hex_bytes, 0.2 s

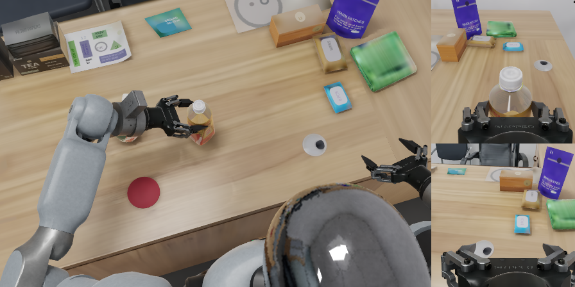R 392 1103 404, -35 59 73, 91 2 42, 102. L -38 1137 501, 76 58 30, 36 1 -93, 64. Camera 1288, 0 94 35, 100 0 0

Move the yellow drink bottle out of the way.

8008008008008008000007CD6128C98017FD8028E9
